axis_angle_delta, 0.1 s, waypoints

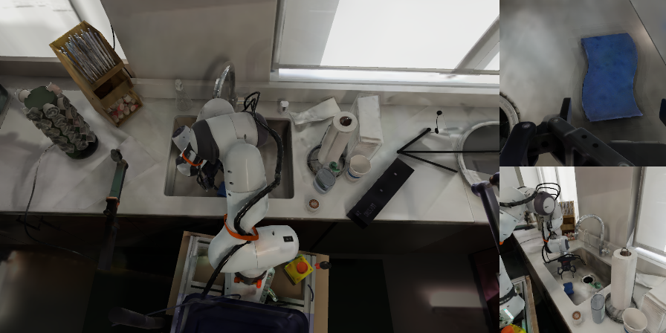R 369 202 -92, -18 -50 -85, -96 26 5, 88. Camera -188 -7 1278, 43 6 -90, 18 -98 2

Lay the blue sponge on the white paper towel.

position: -0.1 -0.2 -0.2; rotation: 0.55 0.38 0.74 0.3
